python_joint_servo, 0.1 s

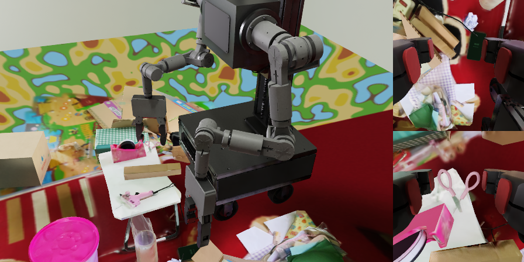R joints 108 -106 76 69 -11 -91 -46, 394 -325 231, -1 0 -100, -90 44 1, 106. L joints -85 -80 121 -106 -4 93 -34, 410 396 270, 6 0 -100, -1 -100 0, 106. Torso joints 276. Base. Camera 766 1311 1435, -30 -77 -56, -93 36 0
right.servo_j([1.882, -1.855, 1.332, 1.198, -0.193, -1.581, -0.807])
right.gripper.move(0.106)
left.servo_j([-1.476, -1.391, 2.104, -1.856, -0.072, 1.626, -0.596])
left.gripper.move(0.106)
torso.move(0.276)
base.move(0.000, 0.000, 0.000)

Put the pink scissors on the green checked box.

right.servo_j([1.886, -1.855, 1.333, 1.188, -0.193, -1.574, -0.807])
